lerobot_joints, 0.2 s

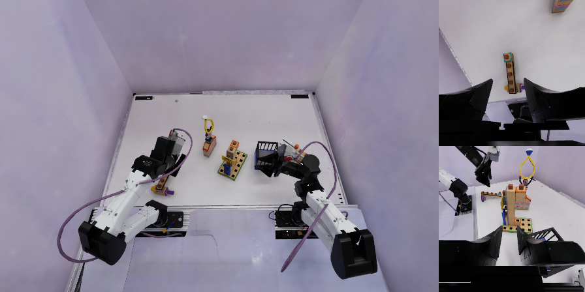R joints 9 42 10 33 -59 1, 198 -127 177, 37 93 -1, 93 -37 -2, 35. L joints -22 53 47 -51 -15 9, 210 273 141, 58 3 -81, -36 -89 -29, 72. Camera -178 27 953, 51 1 -86, 0 -100 -2
{"right_j1.pos": 9.0, "right_j2.pos": 42.0, "right_j3.pos": 9.7, "right_j4.pos": 32.6, "right_j5.pos": -59.2, "right_j6.pos": 1.2, "right_grip.pos": 42, "left_j1.pos": -22.3, "left_j2.pos": 52.5, "left_j3.pos": 46.6, "left_j4.pos": -51.4, "left_j5.pos": -14.5, "left_j6.pos": 8.7, "left_grip.pos": 88}

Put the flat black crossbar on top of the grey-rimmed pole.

{"right_j1.pos": 9.0, "right_j2.pos": 42.0, "right_j3.pos": 9.7, "right_j4.pos": 32.6, "right_j5.pos": -59.2, "right_j6.pos": 1.2, "right_grip.pos": 43, "left_j1.pos": -10.1, "left_j2.pos": 55.9, "left_j3.pos": 50.2, "left_j4.pos": -60.4, "left_j5.pos": -5.3, "left_j6.pos": 13.2, "left_grip.pos": 88}
